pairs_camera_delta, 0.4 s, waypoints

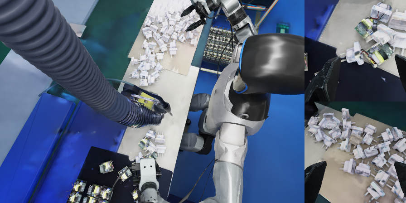R 149 -358 734, -78 36 51, -17 -91 38, 82. L -27 236 617, -15 -35 93, 99 -6 13, 62. Camera 758, 0 -32 -95

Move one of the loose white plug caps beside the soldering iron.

L: position x=+58 y=-37 z=+41 rotation rx=-0.3 ry=+10.3 rz=+13.5 grip=+1
